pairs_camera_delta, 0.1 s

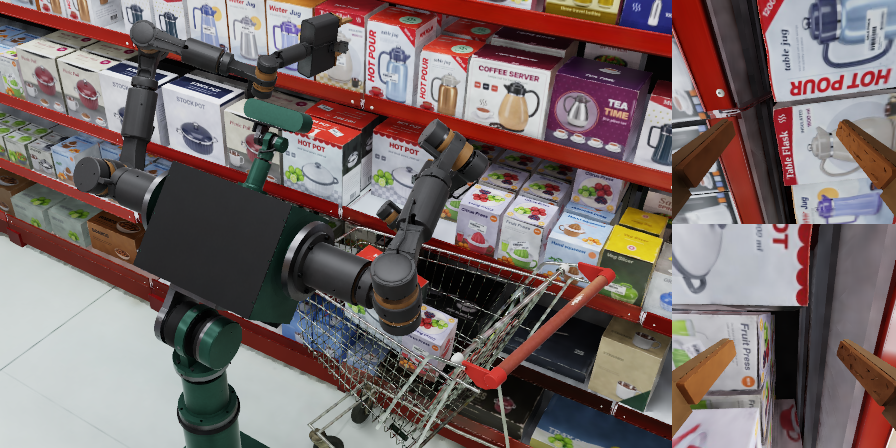R 279 -143 2046, 36 -57 74, -3 -80 -60, 72. L 25 -488 1932, 67 -40 63, -11 78 62, 72. Base. Head 0 30. Camera 1237, 0 -83 -56

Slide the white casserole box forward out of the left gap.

R: position x=+0 y=+0 z=+0 grip=-1 | L: position x=+13 y=+27 z=+25 rotation rx=+4.3 ry=-3.1 rz=+9.2 grip=-1 | base forward=+0 left=+0 turn_left=+0.0 | head pan=+0.0 tilt=+0.1
